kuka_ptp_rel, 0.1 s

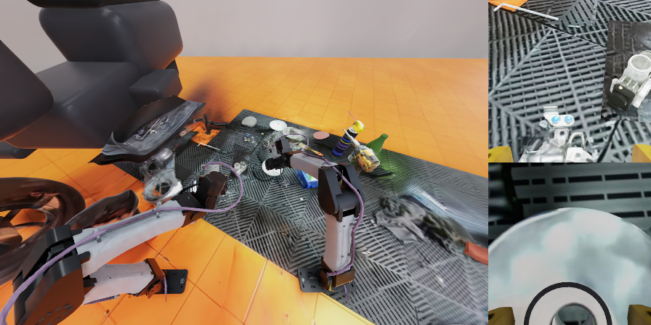R joints 14 126 92 -22 0 0, 528 -182 48, 53 13 -84, 24 -97 0, 57. L joints -43 83 49 -4 -38 -25, 352 121 173, 88 3 -48, 2 -100 -1, 59. Camera 1 0 700, 64 -1 -77, -1 -100 1

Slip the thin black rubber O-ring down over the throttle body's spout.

R: PTP_REL {A1 -0.07, A2 0.18, A3 0.14, A4 -0.31, A5 -0.21, A6 0.03}
R: GRIP(55.3)
L: GRIP(60.1)
